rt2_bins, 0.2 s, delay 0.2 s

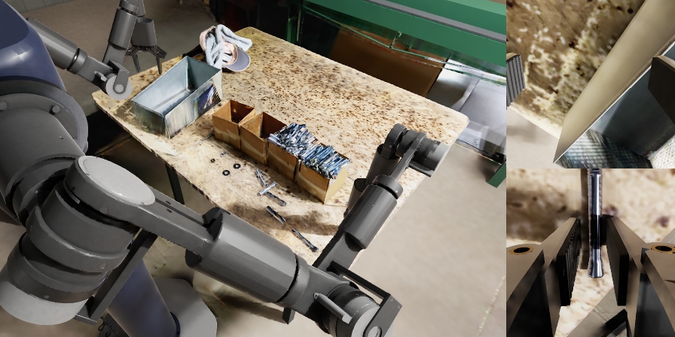R 533 -483 18, 0 0 -100, 68 -73 0, 17. L 456 425 134, -4 1 -100, 68 -73 -4, 75. Camera 9 -657 766, 46 52 -72, 75 -67 0

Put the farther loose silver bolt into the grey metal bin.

0 126 128 134 128 128 129 255 128 128 134 128 129 128 0
